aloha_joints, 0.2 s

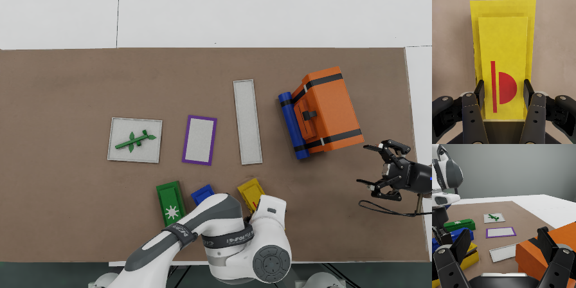R joints 60 -52 -84 -141 46 122 -120, 473 -379 261, 27 96 0, 96 -27 0, 87. L joints -25 22 -42 -113 26 138 -107, 330 -152 75, 13 -13 -98, 47 -86 18, 50. Camera 450 -11 870, 12 1 -99, -1 -100 -1
[-0.444, 0.377, -0.725, -1.978, 0.457, 2.413, -1.875, 0.57, 1.040, -0.900, -1.461, -2.468, 0.807, 2.124, -2.101, 0.99]

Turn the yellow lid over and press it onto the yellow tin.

[-0.439, 0.428, -0.746, -1.914, 0.408, 2.308, -1.816, 0.12, 1.040, -0.900, -1.461, -2.468, 0.807, 2.124, -2.101, 1.00]
